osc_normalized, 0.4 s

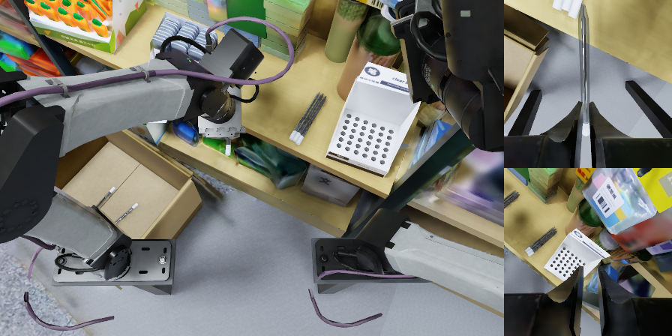R 177 -204 812, 90 0 -43, 17 -92 36, 15. L 237 30 502, 40 -12 -91, -4 -99 11, 7. Camera -116 -5 1154, 39 -2 -92, -1 -100 1

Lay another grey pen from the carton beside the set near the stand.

[0.000, 0.000, 0.000, 0.000, 0.000, 0.000, 0.66, 0.262, -0.409, -0.002, 0.077, -0.030, -0.462, 1.00]
